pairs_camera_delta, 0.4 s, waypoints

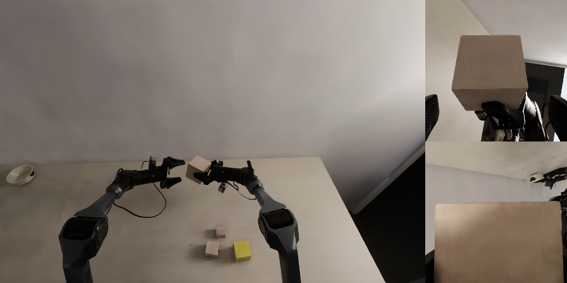R -55 134 932, -89 -4 46, -43 42 -80, 79. L -144 130 891, 87 -8 48, 24 -80 -56, 100. Camera 950, -1 -70 -71

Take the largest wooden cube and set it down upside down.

R: position x=+0 y=+0 z=+0 rotation rx=+0.1 ry=+0.0 rz=+0.0 grip=-42 | L: position x=+68 y=-5 z=+42 rotation rx=-1.2 ry=-0.3 rz=-0.6
